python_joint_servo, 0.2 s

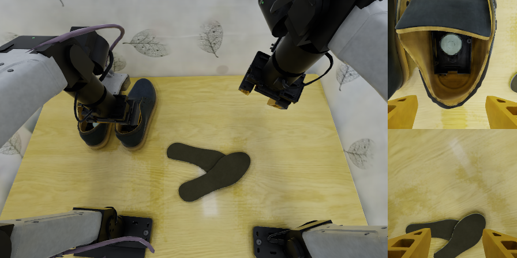R joints 20 93 91 -77 0 44, 307 -116 200, 18 7 -98, -39 -91 -14, 46. L joints 1 85 66 -66 1 2, 269 231 121, 9 0 -100, -2 -100 0, 60. Camera 54 1 562, 41 6 -91, 7 -100 -4
right.servo_j([0.350, 1.623, 1.592, -1.348, 0.001, 0.761])
right.gripper.move(0.046)
left.servo_j([0.012, 1.483, 1.154, -1.158, 0.013, 0.034])
left.gripper.move(0.060)

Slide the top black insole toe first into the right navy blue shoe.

left.servo_j([0.011, 1.447, 1.198, -1.202, 0.011, 0.042])
left.gripper.move(0.059)
